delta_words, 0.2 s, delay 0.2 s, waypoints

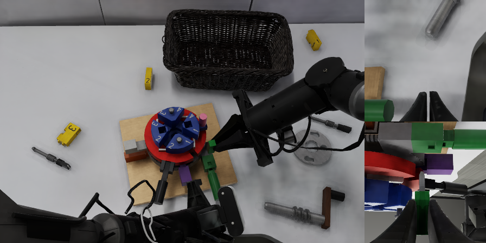R 74 570 278, -74 65 -16, 24 3 -97, 11. L 86 642 165, 61 72 34, 24 23 -94, 0. Camera 698, 1 87 50, 100 -1 0

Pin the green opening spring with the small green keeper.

R right 1 down 11 near 5 tipnear 1 close 11 L left 1 tipaway 0
